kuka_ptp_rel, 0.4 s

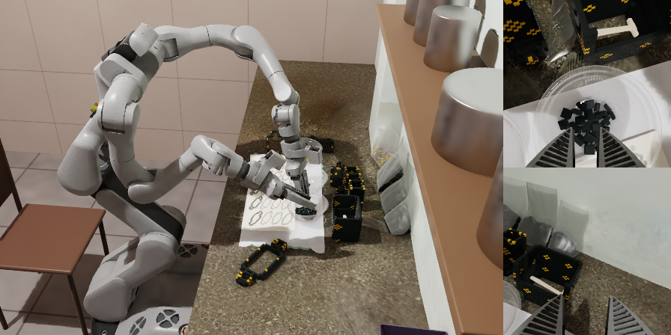R joints -56 6 -6 -140 -62 -64 59, 575 -198 211, 84 13 -53, 28 -93 22, 49. L joints -46 20 121 -81 -150 31 41, 567 6 71, 24 -11 -96, -28 -96 4, 27. Camera 532 -1551 1262, -9 82 -56, 99 10 0

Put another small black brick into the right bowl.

R: GRIP(49.7)
L: PTP_REL {A1 -2.39, A2 7.39, A3 -0.10, A4 -3.03, A5 1.29, A6 6.52, A7 -0.04}
L: GRIP(28.7)
